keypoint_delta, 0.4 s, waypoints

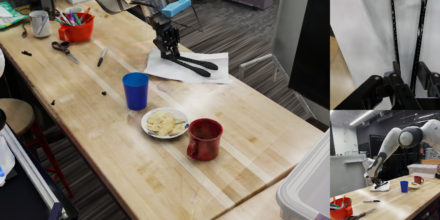R 33 657 1218, 38 89 -26, -54 -2 -84, 31. Camera 690, 0 60 80, 100 0 0

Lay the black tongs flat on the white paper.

R495509504510498513495499490
